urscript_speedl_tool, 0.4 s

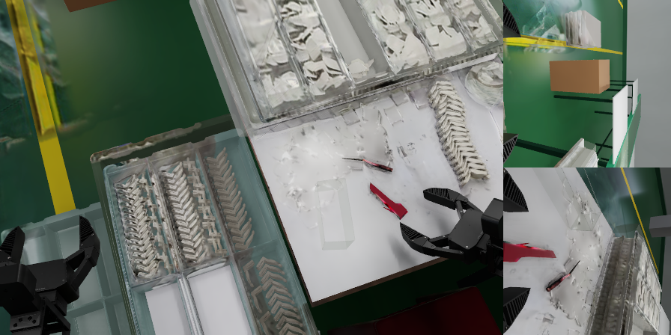R 305 924 311, -69 44 57, 64 0 77, 80. L -320 782 249, -16 28 95, 98 -2 17, 94. Camera 969, 0 92 40, 100 0 0

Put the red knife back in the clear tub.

speedl(in_tool([-0.010, 0.000, 0.010, 0.01, 0.00, 0.00]), a=5) # right
rq_move(146) # right
speedl(in_tool([0.000, 0.000, 0.000, 0.00, 0.00, 0.00]), a=5) # left
rq_move(0) # left
